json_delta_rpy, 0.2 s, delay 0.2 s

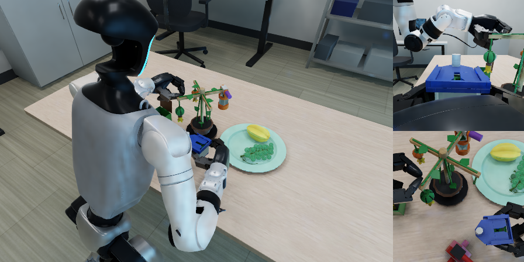R 191 -58 118, -4 100 3, 100 3 2, 47, tips -36 55 134, -38 110 127, -59 42 53. L 294 110 179, 26 -90 -34, 97 23 10, 0, tips 22 82 114, 22 89 117, 54 44 49. Camera -220 -413 694, 55 48 -68, 66 -75 0

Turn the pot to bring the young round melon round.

{"right": {"grip": 0.00}, "left": {"position": {"x": -3.0, "y": -4.8, "z": -0.5}, "rotation": {"roll": 0.0, "pitch": 0.0, "yaw": 0.7}}}
